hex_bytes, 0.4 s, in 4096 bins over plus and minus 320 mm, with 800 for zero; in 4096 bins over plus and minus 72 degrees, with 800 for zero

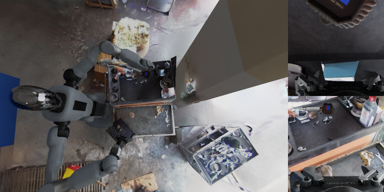R -142 1034 -93, 26 72 64, 93 -1 -36, 97. L 177 1283 493, 60 80 6, -8 -2 100, 95. Camera 1305, 0 98 18, 100 0 0

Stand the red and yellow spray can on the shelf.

8008008008008008000918157E17608177FE819104
